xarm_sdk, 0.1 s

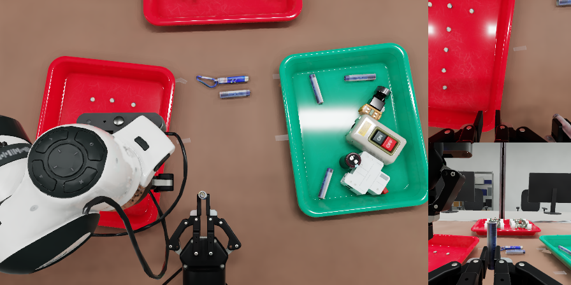R 308 15 109, 100 -1 -1, -1 -100 0, 12. L 336 123 132, -2 0 -100, -1 -100 0, 20. Camera 307 -18 865, 14 2 -99, -2 -100 -2
right.set_servo_cartesian([308.1, 15.2, 109.4, 160.9, -89.3, 18.7])
right.set_gripper_position(117)
left.set_servo_cartesian([335.5, 122.6, 131.8, 179.9, 1.2, -0.3])
left.set_gripper_position(191)

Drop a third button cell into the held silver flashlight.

right.set_servo_cartesian([308.1, 15.2, 109.5, 159.4, -89.3, 20.1])
right.set_gripper_position(3)
left.set_servo_cartesian([338.7, 211.9, 80.9, 179.8, 0.0, -0.7])
left.set_gripper_position(187)
